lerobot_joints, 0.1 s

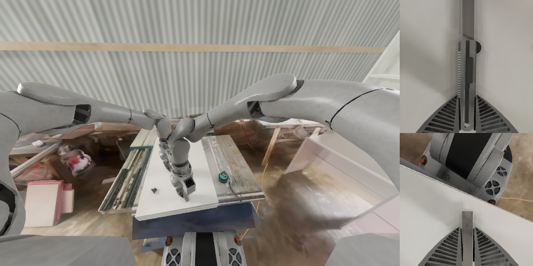R joints 27 1 -121 -88 -12 31 53, 213 104 79, 0 0 -100, -53 85 0, 18. L joints -26 41 124 -84 1 -17 -58, 378 203 76, 0 -1 -100, -52 86 0, 23. Base. Camera -114 24 674, 84 0 -55, 0 -100 0
{"right_j1.pos": 26.5, "right_j2.pos": 1.4, "right_j3.pos": -121.0, "right_j4.pos": -87.6, "right_j5.pos": -12.2, "right_j6.pos": 31.0, "right_j7.pos": 53.5, "right_grip.pos": 15, "left_j1.pos": -25.7, "left_j2.pos": 41.2, "left_j3.pos": 124.4, "left_j4.pos": -84.5, "left_j5.pos": 1.4, "left_j6.pos": -16.7, "left_j7.pos": -58.4, "left_grip.pos": 19, "forward.pos": 0.0, "left.pos": 0.0, "turn_left.pos": 0.0}

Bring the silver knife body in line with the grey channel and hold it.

{"right_j1.pos": 26.3, "right_j2.pos": 1.8, "right_j3.pos": -121.0, "right_j4.pos": -86.5, "right_j5.pos": -12.2, "right_j6.pos": 31.7, "right_j7.pos": 53.4, "right_grip.pos": 10, "left_j1.pos": -25.7, "left_j2.pos": 41.2, "left_j3.pos": 124.4, "left_j4.pos": -84.5, "left_j5.pos": 1.4, "left_j6.pos": -16.7, "left_j7.pos": -58.4, "left_grip.pos": 13, "forward.pos": -0.2, "left.pos": 0.2, "turn_left.pos": 0.0}
